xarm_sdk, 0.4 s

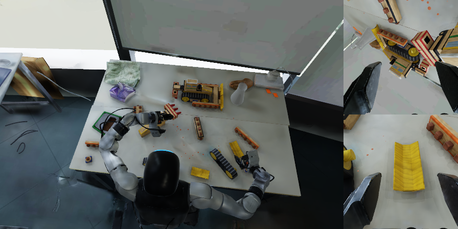R 248 -382 54, 81 31 -50, 35 -94 -1, 65. L 377 21 178, 46 -59 -66, 20 80 -57, 63. Camera -153 -39 1107, 51 3 -86, 7 -100 0
right.set_servo_cartesian([247.6, -382.4, 54.5, -178.7, -60.2, 19.7])
right.set_gripper_position(668)
left.set_servo_cartesian([376.5, 20.7, 177.6, -139.1, 29.3, -171.3])
left.set_gripper_position(654)

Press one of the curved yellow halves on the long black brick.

right.set_servo_cartesian([263.1, -376.9, 48.8, -179.9, -59.9, 22.4])
right.set_gripper_position(678)
left.set_servo_cartesian([376.5, 20.6, 177.6, -139.1, 29.2, -171.2])
